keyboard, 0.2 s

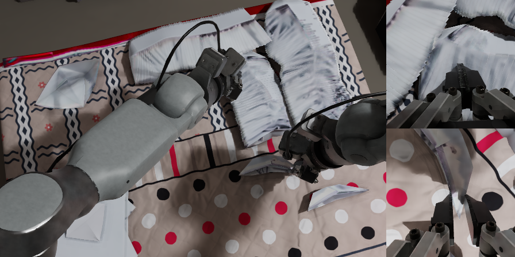R 210 1103 306, -17 98 8, 39 0 92, 16. L 99 1099 519, 41 76 51, 77 1 -63, 0. Camera 1137, 0 94 34, 100 0 0

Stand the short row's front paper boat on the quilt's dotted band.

R> a1 r2 s4 x1
